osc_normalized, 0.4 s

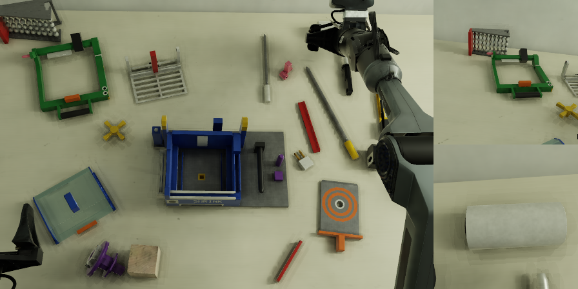R 632 -294 66, 70 -5 -71, -6 -100 2, 100. L 179 313 188, 98 7 -19, 9 -99 8, 100. Camera 3 2 849, 42 -3 -91, 0 -100 4

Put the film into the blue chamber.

[0.030, -0.018, -0.028, 0.001, 0.003, 0.012, -1.00, 0.000, 0.000, 0.000, 0.000, 0.000, 0.000, -1.00]
